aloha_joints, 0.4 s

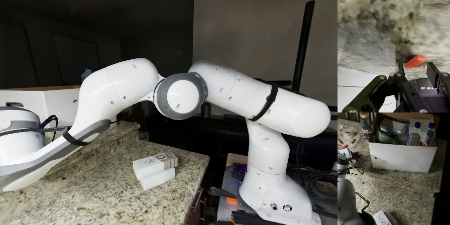R joints 32 66 10 -45 -67 130 88, 805 447 133, 76 -22 -61, 28 96 0, 39. Camera 109 525 407, 44 -87 -24, -89 -45 -2
[0.561, 1.151, 0.168, -0.789, -1.177, 2.272, 1.536, 0.44]

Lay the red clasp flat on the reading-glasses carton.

[0.556, 1.151, 0.166, -0.800, -1.178, 2.286, 1.537, 0.00]
